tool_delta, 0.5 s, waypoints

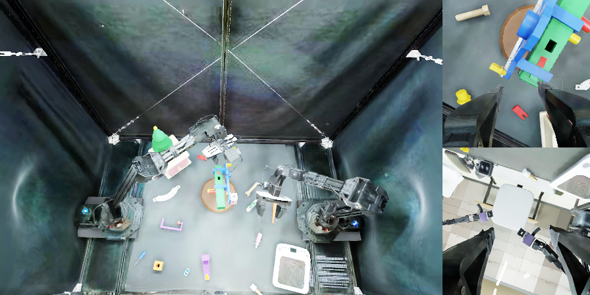R 214 1063 183, -26 53 -81, 93 35 -7, 63. L 23 1032 436, 14 94 -31, -81 -7 -58, 39. Camera 1256, 2 90 44, 100 -2 0

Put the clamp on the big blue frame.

R549566469445554473501 L500500500500500500501
